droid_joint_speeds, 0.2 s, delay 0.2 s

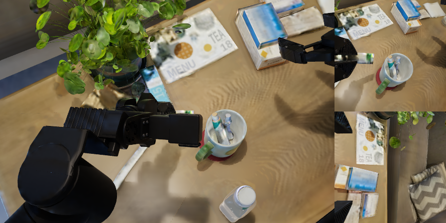R joints 61 -71 -39 -132 -86 21 -30, 429 -385 222, 76 2 -64, 3 -100 0, 108. L joints -49 33 -71 -117 -21 34 -59, 404 -68 178, 16 -53 -83, -77 46 -44, 12. Camera 161 68 882, 33 -18 -92, -48 -88 0

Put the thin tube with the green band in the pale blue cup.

[0.00, 0.00, 0.00, 0.00, 0.00, 0.00, 0.00, 0.01, -0.34, -0.25, -0.29, 0.14, -0.22, -0.27, -0.27, 0.92]
